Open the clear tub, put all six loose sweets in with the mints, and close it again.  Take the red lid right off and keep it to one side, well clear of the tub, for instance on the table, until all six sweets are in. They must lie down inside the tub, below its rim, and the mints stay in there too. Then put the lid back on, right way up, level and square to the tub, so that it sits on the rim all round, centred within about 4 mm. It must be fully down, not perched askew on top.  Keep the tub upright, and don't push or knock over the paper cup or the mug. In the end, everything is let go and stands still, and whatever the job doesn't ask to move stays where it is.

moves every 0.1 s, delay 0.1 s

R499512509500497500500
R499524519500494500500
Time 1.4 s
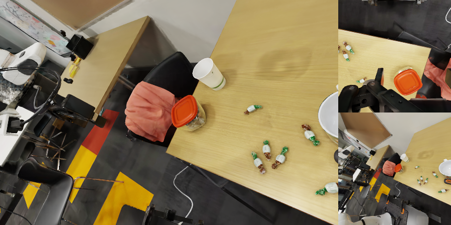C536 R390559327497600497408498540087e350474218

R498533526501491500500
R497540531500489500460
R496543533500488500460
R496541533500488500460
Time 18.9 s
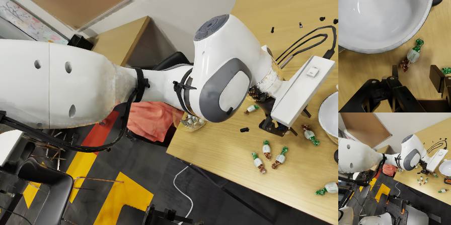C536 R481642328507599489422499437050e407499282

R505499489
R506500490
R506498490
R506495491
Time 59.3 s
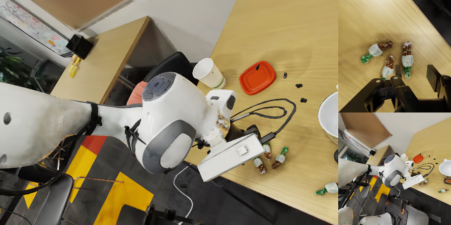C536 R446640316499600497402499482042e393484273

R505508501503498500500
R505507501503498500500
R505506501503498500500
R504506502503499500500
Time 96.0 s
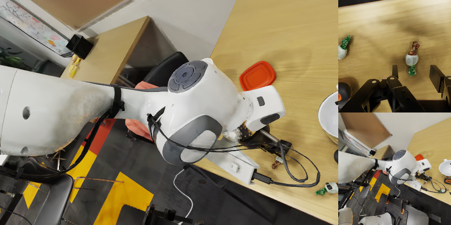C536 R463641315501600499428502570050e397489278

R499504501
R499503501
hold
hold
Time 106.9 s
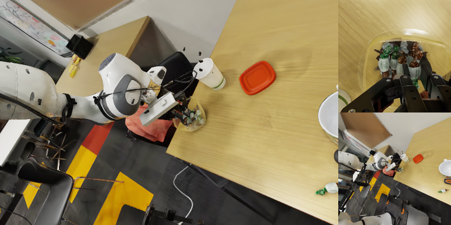C536 R396639374499600500402499481021e378491294

hold
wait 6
R500499500500500500514
R500498500500500500507
R500499500500500500507
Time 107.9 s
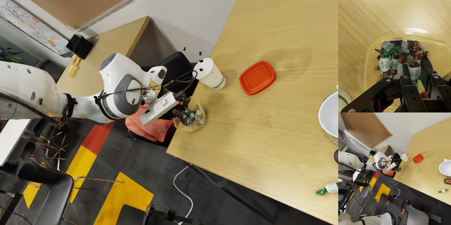C536 R397640374500600500402500481024e378491295

hold
R499487497
R498474494
R498464494
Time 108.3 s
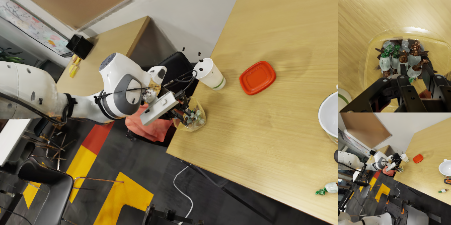C536 R397639375500600500402500481028e378491294

R497456492
R507460480499506500500
R515467469498512501500
R519476463498515502500
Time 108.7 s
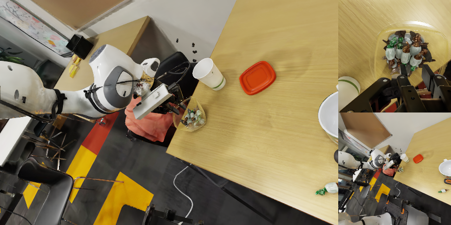C536 R399630376501600501401502484028e376487290

R524485456498517502522
R527490454499519503522
R525493455499518503519
R525494456500519503511
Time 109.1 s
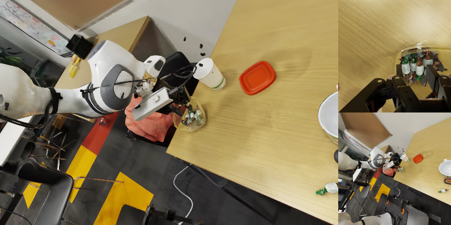C536 R408627367502600500400502500043e377484285

R526495457501520502500
R524495460501519502500
R524495460501519502500
R525496460502520502500
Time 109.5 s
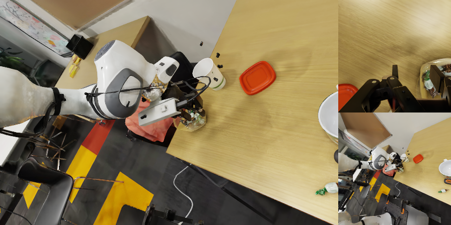C536 R418627356502600498402502518050e378482281

R523496462502519502500
R524496461502519502500
R525497461502520502500
R523496463502519502500
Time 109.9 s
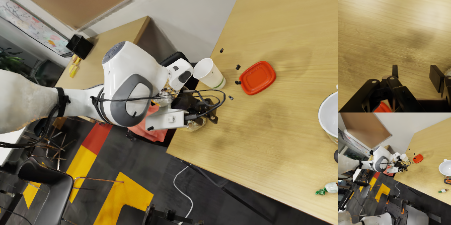C536 R428628347502600498407502536050e380481278

R524497462502519502500
R525497462502520502500
R523497464502519502500
R524498464502519502500
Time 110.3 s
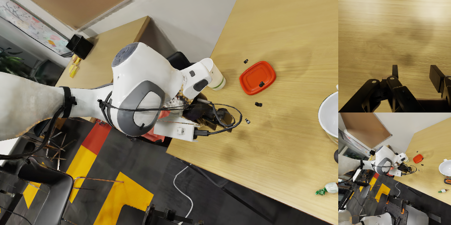C536 R438628337501600498415502553050e383481276

R524498464502520501500
R522499466502519501500
R523500465502519501500
R524501465503520502500
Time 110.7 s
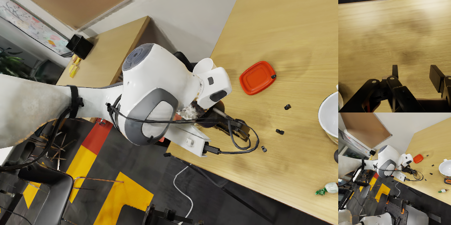C536 R448629327502600498426503567050e385481274

R524502467503519502500
R526503466502519502500
R527505466502520501500
R526506469502519501500
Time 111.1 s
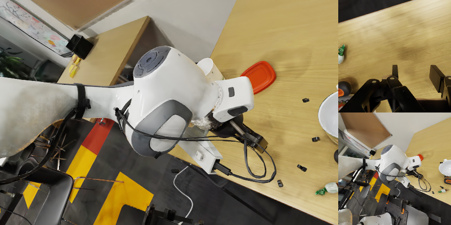C536 R456629317501600498440502580050e388481272

R528507470502519501500
R531508470502519502500
R531508473501519502500
R532509472501519502500
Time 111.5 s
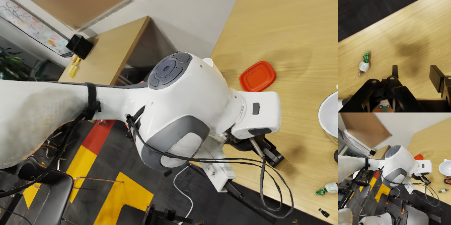C536 R465630307501600499456502590050e391482271

R532509471501520502500
R529509473501519502500
R527512474502518502500
R523515478502517503500
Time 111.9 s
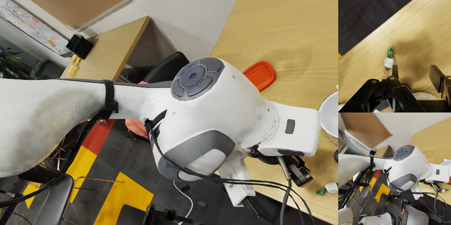C536 R475632298502600499473502596050e396485271

R520516481502515503500
R516515485501513503500
R512513490501510503500
R506513495502507503500
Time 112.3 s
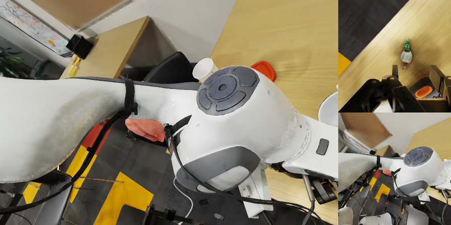C536 R482635291502600498486502599050e400488272

R501514499502505503500
R498514500502503503500
R497514502502502503500
R497513502503502502500
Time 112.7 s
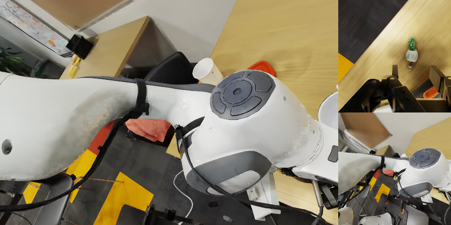C536 R483638290501600498490503599050e403490273

R498513503503502502500
R498512503503501501500
R499510502503501501500
R499507502503501501500
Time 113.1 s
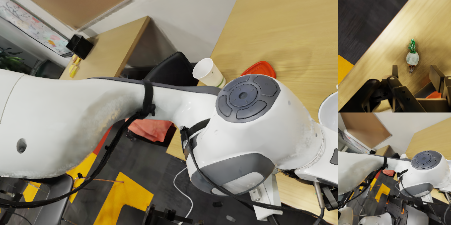C536 R483641290501600497491503600050e404492274

R498505502503501502500
R498503502503500502500
R498503503503500502500
R497503503503500502500
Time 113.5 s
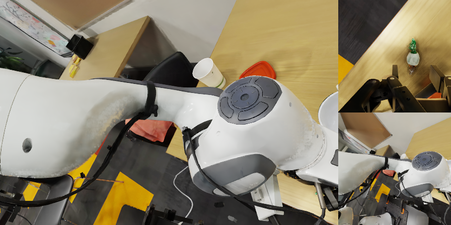C536 R483642290501600497491503600050e404492275

R498503501503500502500
R498502500
hold
hold
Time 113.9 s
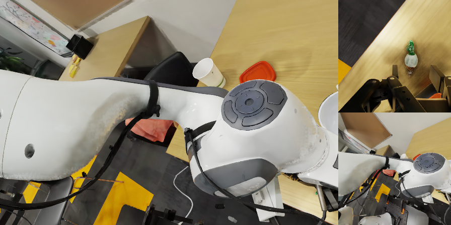C536 R483642290500600500492500600050e405492274

hold
hold
hold
R499507501499499500500
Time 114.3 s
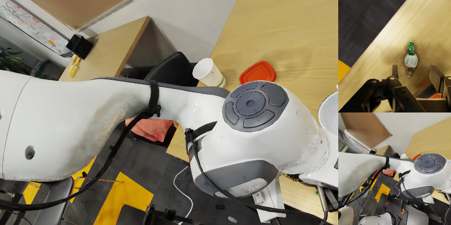C536 R483642291500600500491500600050e406493274

R499512501
R500517501499498500500
R501518501
R503515500500498499500
R504512499
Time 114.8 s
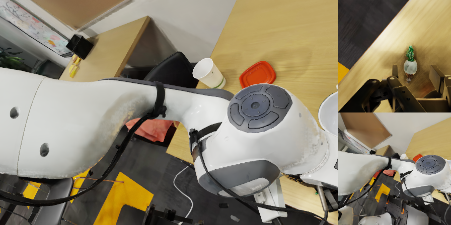C536 R481646291498600500489500599050e407494275

R504510499
R503510498
R503510499
R502509499
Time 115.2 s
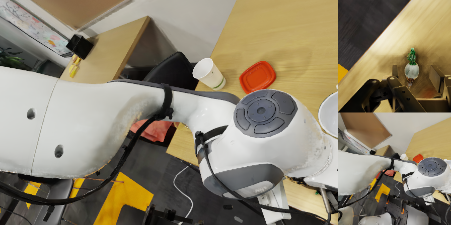C536 R481649291498600500489500599050e409496275

R503507499
R504504499
R504502499
R504501499
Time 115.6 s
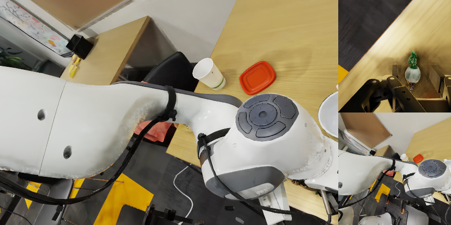C536 R481651291498600500488500599050e410497276

R504501499
R504501499
R503501499
hold
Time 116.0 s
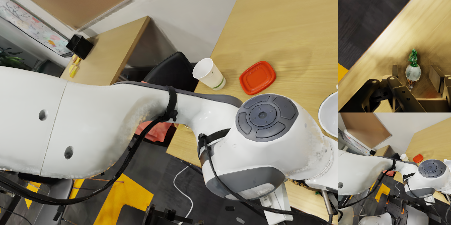C536 R482651291499600500489500599050e410498276

hold
hold
hold
hold
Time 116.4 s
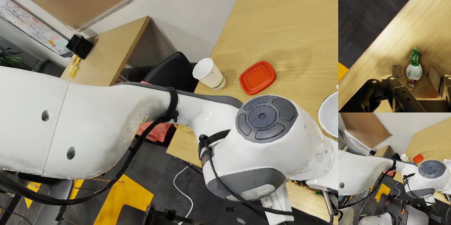C536 R482651291500600500489500599050e410498276

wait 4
R498499500500500500460
R498498500500500500460
R498498500500500500460
R499498500500500500462
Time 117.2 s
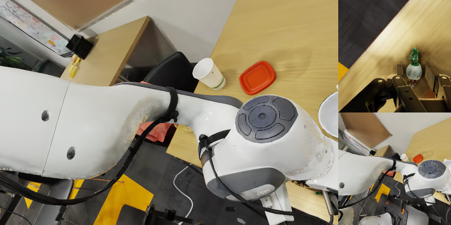C536 R482651291500600500489500599033e410498276

R499498500500500500471
R499498500500500500479
R496484499500500500479
R494469498500500500479
R484457508500492500490
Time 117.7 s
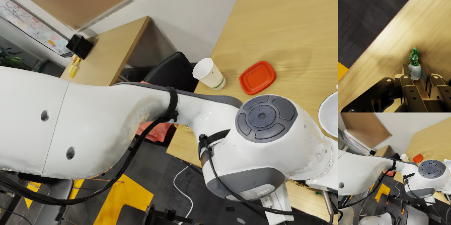C536 R482651291500600500489500599020e409497275

R472449518499484500490
R461455526499480501490
R456464530499479502490
R457474526498480502490
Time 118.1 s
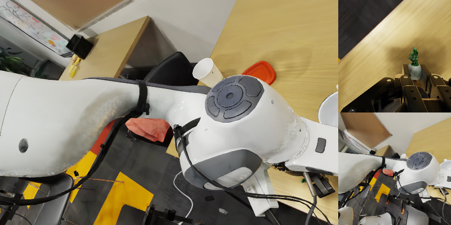C536 R478640298501600502476499597020e402490273

R459481524498481502490
R461484524498480501490
R463486523498481501490
R463486525498481501490
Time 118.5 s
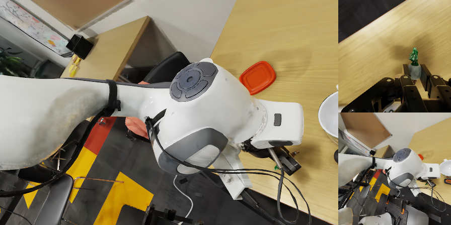C536 R467635307501600502458499591020e395485273

R463486527498481501490
R465486526498482501490
R464486526498481500490
R464487526498481500490
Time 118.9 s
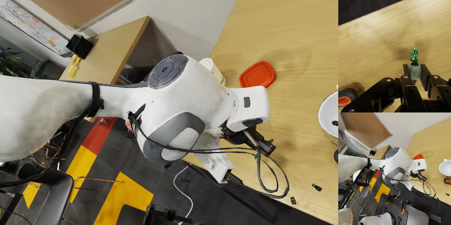C536 R458633317500600502442499581020e391483273

R466488524498482500490
R465488525498481501490
R465488526498481501490
R467489525498482500490
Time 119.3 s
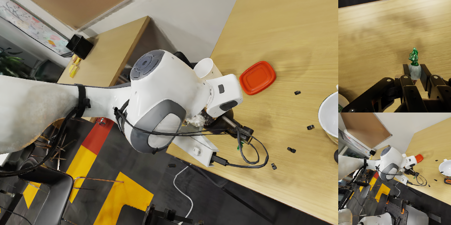C536 R448631327500600502428499570020e387482274

R466489526498481500490
R466489526497481500490
R468490524497481500490
R468490526497481500490
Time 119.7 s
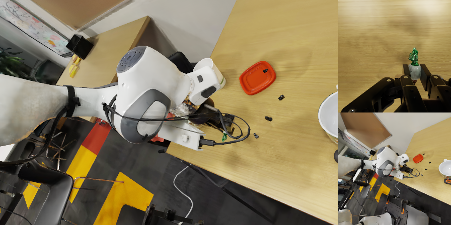C536 R438629337500600502417499555020e384481275

R469490528498481500490
R471490527498482500490
R472490529498481499490
R471490531497481499490
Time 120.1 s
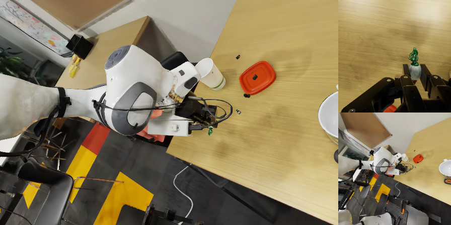C536 R428628346499600502408498539020e381480276

R473491530497482499490
R472492531497481499490
R473493532497481499490
R475495531497482499490
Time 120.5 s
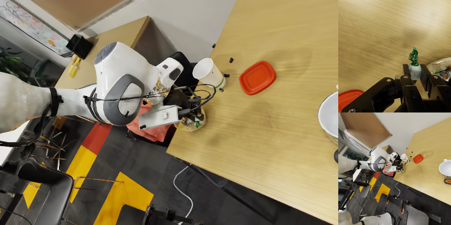C536 R418625355499600503402499522020e378480278

R475498533497482499490
R475500533497482499490
R477502532497483499490
R485503524497487499490
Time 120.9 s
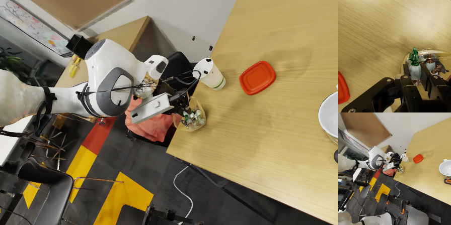C536 R409623364499600503400499504020e377481280

R489505521497488498490
R492507518497490498490
R493507517497490498490
R493507515497492499490
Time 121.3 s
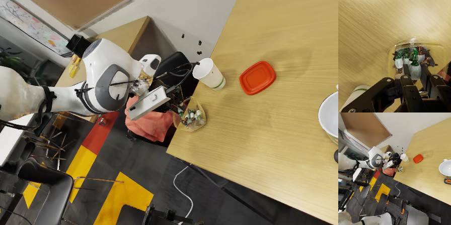C536 R403624370499600503400499493020e376482283

R495506513497493499490
R497505512497494498490
R498505511497494498490
R497505511497494498490
